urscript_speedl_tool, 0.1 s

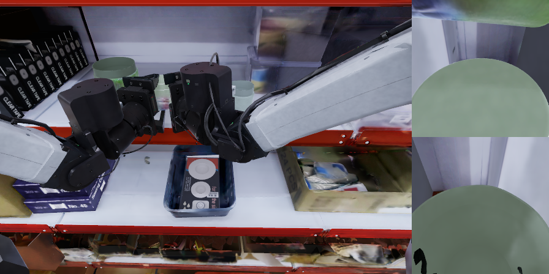R -74 225 433, -44 11 89, 4 99 -10, 83. L -115 227 431, 28 0 96, -3 -100 1, 80. Camera 332, 0 64 77, 100 0 0

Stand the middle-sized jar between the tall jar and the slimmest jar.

speedl(in_tool([0.000, 0.000, 0.000, -0.03, -0.02, -0.02]), a=5) # right
rq_move(146) # right
speedl(in_tool([-0.004, 0.007, -0.001, -0.03, -0.10, -0.07]), a=5) # left
rq_move(151) # left
